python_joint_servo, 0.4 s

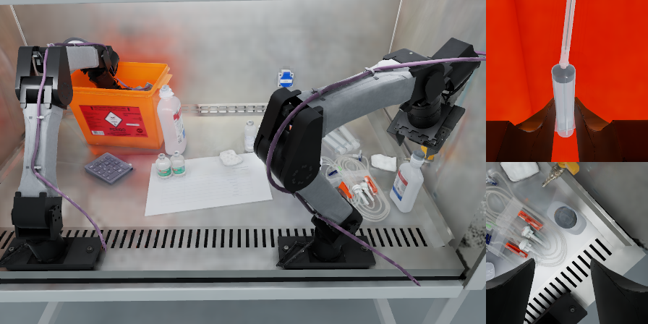R joints -63 54 61 -57 -12 -14, 129 -502 219, 46 -46 -76, -71 -71 0, 58. L joints -2 134 113 -55 12 92, 515 288 48, 23 -22 -95, -96 8 -25, 19. Camera -472 -128 681, 76 0 -64, 0 -100 -1
right.servo_j([-1.097, 0.949, 1.058, -0.993, -0.206, -0.237])
right.gripper.move(0.058)
left.servo_j([-0.036, 2.342, 1.978, -0.963, 0.215, 1.613])
left.gripper.move(0.019)

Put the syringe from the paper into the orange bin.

left.servo_j([-0.036, 2.344, 1.981, -0.966, 0.227, 1.620])
left.gripper.move(0.000)
